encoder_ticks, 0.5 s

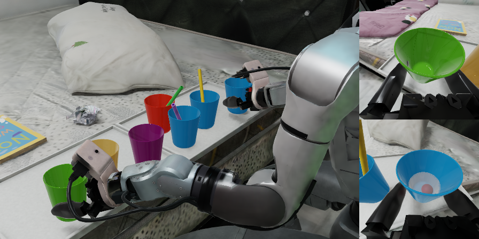R joints -22 -6 2 15 20 17 -20, 374 -207 58, 88 -23 -42, -24 -97 2, 63. L joints -19 20 24 7 -12 27 8, 341 329 60, 81 43 -41, 46 -89 -2, 63. Camera -181 583 513, 61 -63 -48, -71 -70 0
1794,1974,2068,2219,2275,2245,1818,63,1836,2278,2322,2129,1912,2360,2143,63

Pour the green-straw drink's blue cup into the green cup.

1883,1844,2113,1812,2346,2534,1860,47,2026,2295,2266,1838,1867,2435,2026,47
